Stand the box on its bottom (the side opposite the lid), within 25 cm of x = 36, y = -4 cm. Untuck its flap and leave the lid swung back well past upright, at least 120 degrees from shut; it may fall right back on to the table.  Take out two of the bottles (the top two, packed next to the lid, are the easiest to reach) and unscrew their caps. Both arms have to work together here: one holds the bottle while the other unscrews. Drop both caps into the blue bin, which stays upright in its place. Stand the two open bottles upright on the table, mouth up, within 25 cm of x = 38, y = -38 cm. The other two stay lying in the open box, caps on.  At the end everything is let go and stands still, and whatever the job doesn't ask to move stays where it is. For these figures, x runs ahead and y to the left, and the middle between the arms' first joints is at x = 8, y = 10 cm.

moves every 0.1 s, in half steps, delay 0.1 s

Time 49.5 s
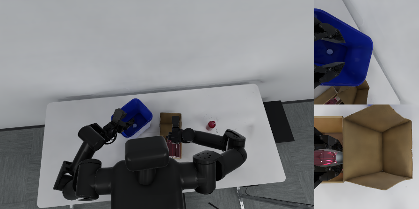C569 R527859320500600507600500493031e596753286 L454810347536574557585500447052e390770247

R499502491495500499529
R499502482489500497512
R497504464477502497500
R496506451465502496500
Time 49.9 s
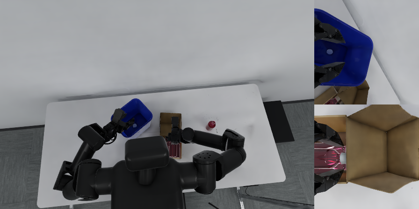C569 R526860315501600500600499493061e595754287 L454810347536574557585500447052e390770247

R497506448462500495500
R495506454465500496500
R498504466475502497500
R500502481485500498500
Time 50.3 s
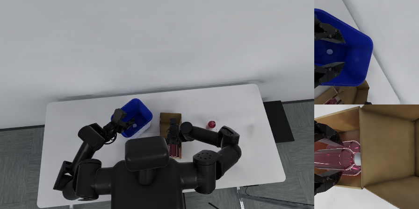C569 R525861304504596473600494493061e590756291 L454810347536574557585500447052e390770247

R500502493493500497460
R501502502499500498460
R501500502500500500460
R501500502500500500460
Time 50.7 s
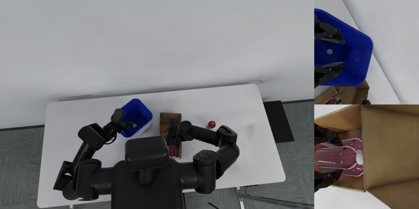C569 R525862302505595468600493494050e588757292 L454810347536574557585500447052e390770247

R501500502500500500460
R501500502500500500460
R501488502
R502476503
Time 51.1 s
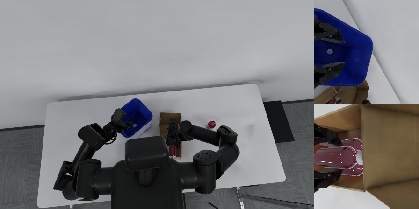C569 R525861302505595468600493494050e589757292 L454810347536574557585500447052e390770247

R501444509
R501418513
R499406529509488499490 Le484490508
R498406539517478497490 Le481486507
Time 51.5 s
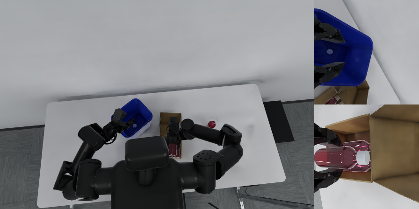C569 R526849303506595468600492495050e592753292 L454810347536574557585500447052e389770247

R490412557527460495490 L501498497506504506500
R490420569534448491490e488456558 L513492494511508507500
R486424574534444491490e482450567 L529486482524520513500
R493426577538440489490 L538480477536528521500
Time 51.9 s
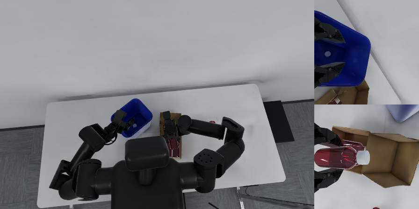C569 R525832314518598490596485523050e592746300 L455807348535570562582509444052e385767247

R490436576538442489490 L546486460538534524500
R490442573536440490490 L549484461541534525500
R493450574536440490490 L547486458541534525500
R493456570536444490490e486450534 L547482462541534525500
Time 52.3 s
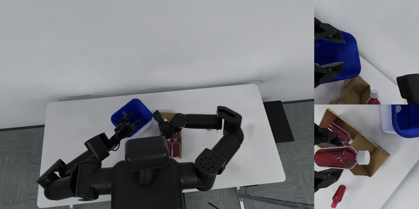C569 R524819332521593530573465558050e588734311 L465801343540552576561547436052e374756247

R488464566535444488490e486448532 L545484466542534526500
R493464570537442487490 L545480470542532524500
R493470565535442488490 L543488474539532523500
R493474562533444489490 L543490479538532524500
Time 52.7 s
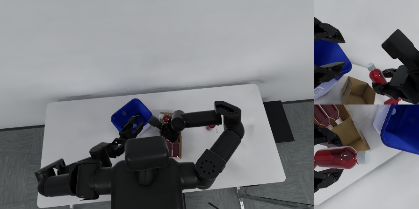C569 R521813345511581557546445570050e587727315 L474795339549536580537574444052e370752249

R493474562533444489490 L545492489538528524500
R497474560534444487490 L549494496538528521500
R499478552531450489490 L556502511535526519500
R502488527516470492490 L529508513517514509500
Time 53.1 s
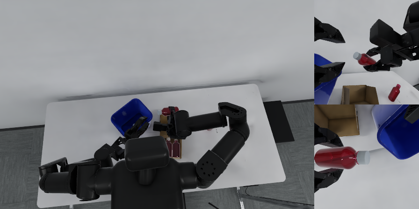C569 R519807359487563576511424565050e592722312 L484792338560522577512593464052e372753253

R505488527518470491490 L533504520517514509500
R496486528516474495490 L523504512513510506500
R509490530518470491490 L536514532512510504500
R495478550528454492490 L556524550517514509500
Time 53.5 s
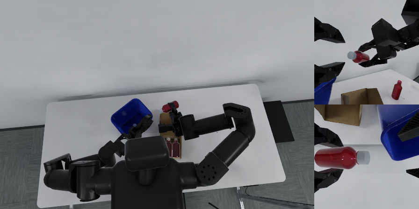C569 R516803366468551580492415551050e596715310 L492793342566517573501597476052e377758259

R513490541522466489490 L547518551516510507500e541534536
R518494529514482492490e509480492 L531510533508508502500e528520523
R504496514507490496490e508496493 L511508514
R506500506 L499504505
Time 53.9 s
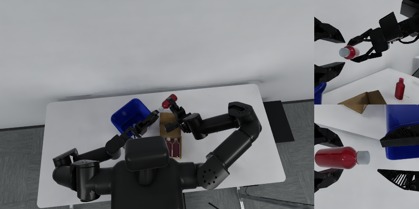C569 R517801372457544579479410539050e598709309 L500796350570514570495599484052e382763264

L496502500
L496504498
L496504500
hold
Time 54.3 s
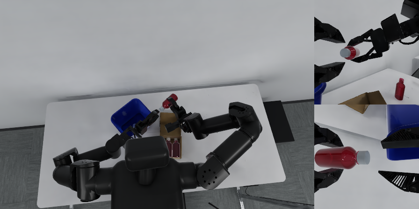C569 R517802372457544578479410539050e598709309 L500796350570514570496599484052e382763265

hold
hold
hold
L504502507
L508502514
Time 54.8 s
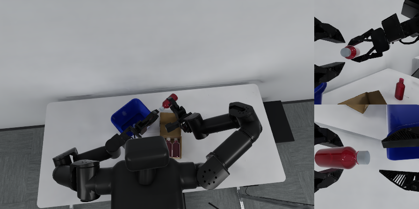C569 R517801373457544579479410538050e599709309 L499797350570514570496599484052e383763266

L520502525
L526504536502500499500
L529502536502500499493
L527500530502500499493
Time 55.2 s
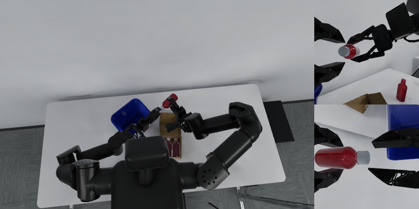C569 R517801373457544579479410538050e599709309 L503798355570514570496599484051e386765268

L520498518502500499493
L512498512
L508500505500500500460
L504500502500500500460
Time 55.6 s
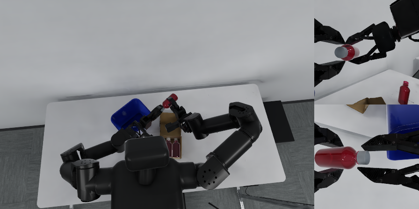C569 R517801373457544579479410538050e599709309 L506798359570513570497599485039e390767271

L503500501500500500467
L503500501500500500472
L502500499500500500472
L502500499500500500472
L502500499489500490490
L500500500478498478490
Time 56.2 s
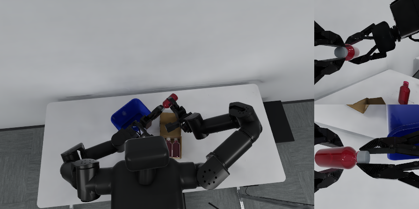C569 R518802373457544579479410539050e599709309 L506798359570514570498599483029e390767271

L498496501458492458490
L497496499441486440490
L496496498434484433490
L496496498432486429490
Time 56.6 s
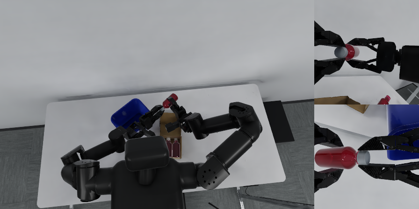C569 R518801373457544579479410538050e599709309 L506798359571514569532581451029e391769267

L496498498432486429490
L496498498432484429490e535530442
L495496499429484428490e541530436
L493496497428484427490
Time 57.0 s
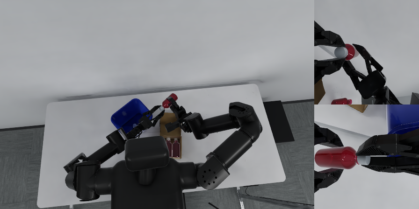C569 R517801373456544579479410538050e599709309 L506798358571514569566520428030e396774258

L491496496434484433490
L488496496440484438490
L486496497464490463490
L486496497486494485490
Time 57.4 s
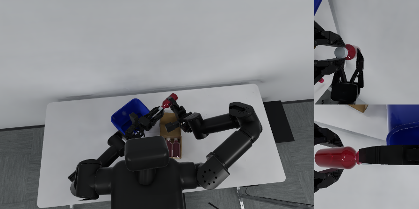C569 R517801373456544579479410538050e599709309 L506798356571513569567456440030e403777249

L488496500495498496490
L492496502
L494496506e504502495
L494496506
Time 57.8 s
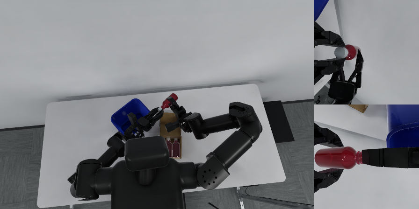C569 R517801373457544579479410538050e599709309 L505798355571514569565450443030e403777247

L494496506
L494496506
L494496506
L494496506
L496498505
L498498504
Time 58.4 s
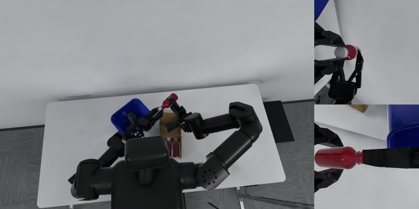C569 R518801373457544579479410538050e599709309 L504798356571514569565450443030e403778246

R496500498
R495500496
R495500496
R492500495
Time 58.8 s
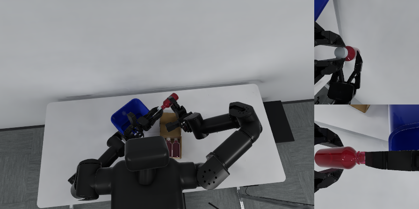C569 R519801374458544579478410538050e599709309 L504797356570514570566451443030e403778246

R492500495
R492498495 L504500495
R492498495 L504500495
R498500501 L499500491
R503500510 L493500485
R525502522500504507490 L479500477499500503490
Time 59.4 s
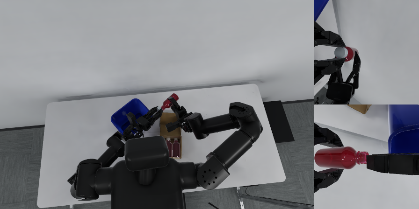C569 R519802373457545578478411539050e599709308 L503796357570513570566451443030e402777246

R547502535502510511490 L469504467495502508490
R569510514501526529490 L452510482489504525490
R578516486499540549490 L439512499486504543490
R585532467494546555490 L431498513488504549490
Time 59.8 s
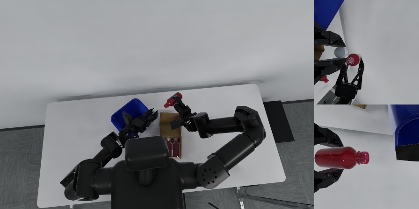C569 R529804374460536585506409541050e605714301 L492798354566530569574459447030e393772247

R583530467495544554490 L433494517488506549490
R584530468495544554490e521550445 L432494520489506548490
R585532467495546554490e514548454 L431496518490504546490e489484567
R584534466495546554490 L433508510491504540490e497488549
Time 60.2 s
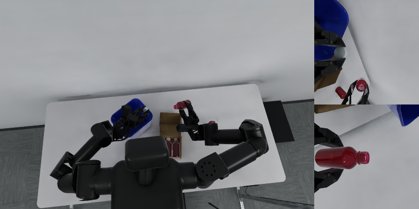C569 R545809368477525594556424533050e609724290 L477800356551559562584482448030e385766258

R578538463495542554490 L439518504493502535490
R572546464495540550490 L443538490491502528490
R564556464496538547490 L445548482493502523490
R554568465497536546490 L458544481493502516490
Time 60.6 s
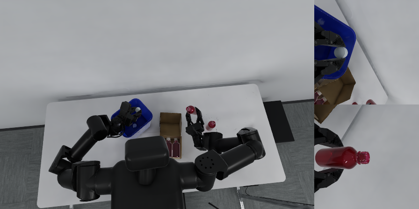C569 R559815361495522597586451516050e608733287 L466804356540570560585496448030e384764264

R548582464495534543490e467584476 L474536480493502511490
R537598464495528538490e456596466 L488526484494502506490
R533610462497528534490 L498518489
R524618462497526530490 L501514490498502501523
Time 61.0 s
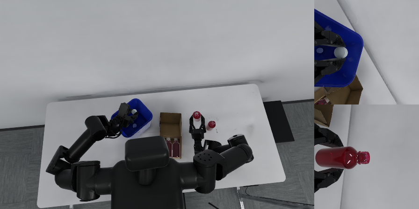C569 R568832355511526596598481494050e600750283 L461808355535573558586500448030e381763263

R520620463497524530490 L503514489498502501523
R514606473498516520490e415590432 L503514486496504500520
R506594480498508508490e412576427 L504510488496504500509
R513566487499508503490 L501510490
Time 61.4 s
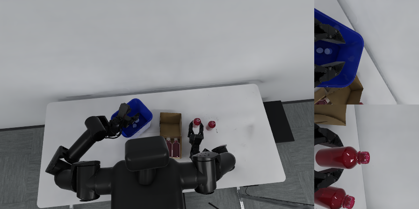C569 R571855350517530594598500482050e583769273 L461809355536573558585500448050e381762263

R508544490 L502510492
R506524499 L500508493
R504512500 L501504495
R507502503
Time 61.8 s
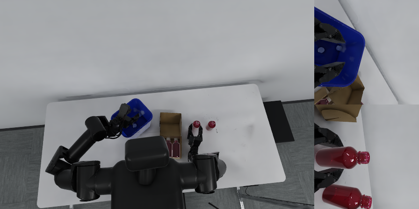C569 R571864349519531593598500480050e572776266 L461809354536574557585500447051e381762263

R504498502
R504498502
R505498504
R505498504
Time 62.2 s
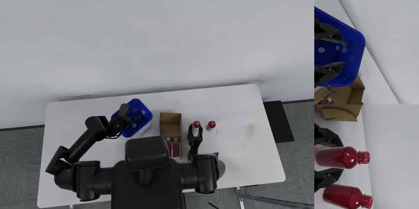C569 R571864349519531593598500479050e571777266 L461810354536574557585500447051e381762263

R504498502
hold
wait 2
R501500502500500500532 L500494500
R501500502500500500532 L499488498
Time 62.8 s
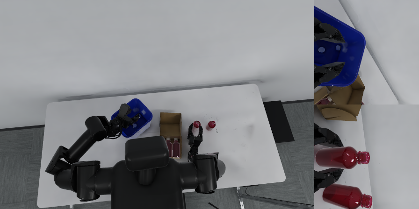C569 R572864349520531593598500479051e571777266 L462810353536574557585500447051e381762263

R496494481500500500527 L496472500
R492488463500500500512 L493458500
R486478438 L493452500
R483468421 L493452500
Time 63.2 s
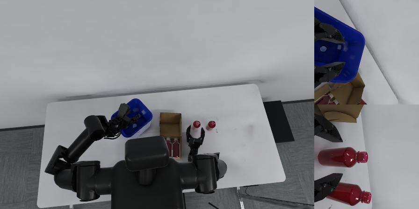C569 R570860342521530593598500478080e576774266 L461804351536575556585499447051e381762264

R485448432 L494464501
R488428449e587448497 L494474506
R498438473e571454483 L496488505
R509460480 L496492505
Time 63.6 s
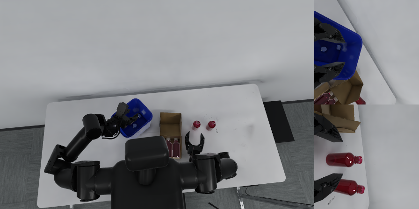C569 R568848331519530593598500480080e588768265 L461799351536574556585499447051e380761265

R501484486 L498496504
R499496494 L498496504
L498498504
L498498504
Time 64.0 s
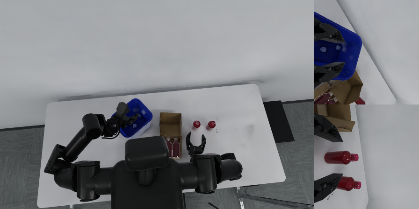C569 R568846329520530593598500479080e592765264 L460799351536574556585500447051e380761265

hold
hold
hold
hold
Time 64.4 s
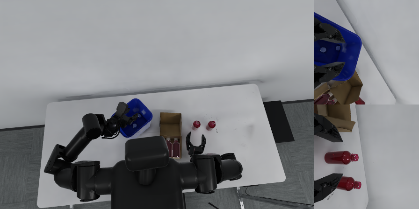C569 R568846329520530593598500479080e592765264 L460798352536574557585500447051e380761265

hold
hold
hold
hold
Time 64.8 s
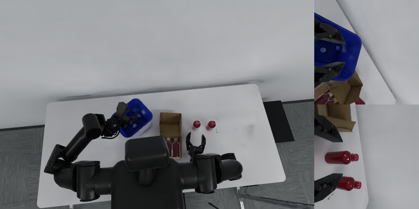C569 R568846329520531593598500479080e592765264 L460798352536574557585500447051e380761265

hold
hold
hold
hold
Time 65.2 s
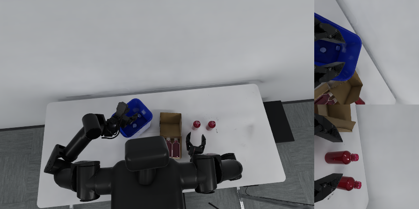C569 R568846329520531593598500479080e592765264 L460798352536574557585500447051e380761265

done
